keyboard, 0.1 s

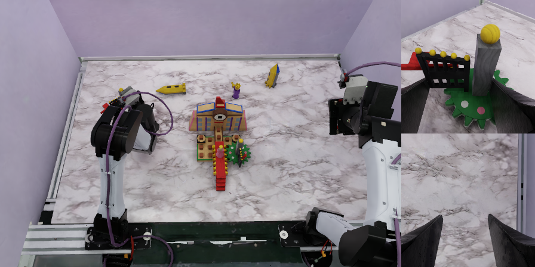R 422 720 451, 11 70 70, 98 -17 2, 56. L -303 892 636, -73 -1 68, 68 0 73, 71. Camera 944, 0 87 50, 100 0 0

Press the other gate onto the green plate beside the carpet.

L> z15
